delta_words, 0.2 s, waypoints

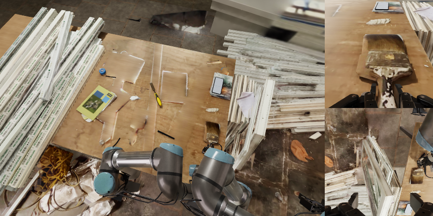R 641 837 -35, 12 88 47, -97 0 25, 88. L 375 1341 300, 17 64 75, 97 0 -23, 35. Camera 1358, 0 90 43, 100 0 0

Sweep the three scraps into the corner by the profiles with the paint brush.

R right 0 tipaway 0 L right 2 up 50 away 9 tipaway 0 close 35
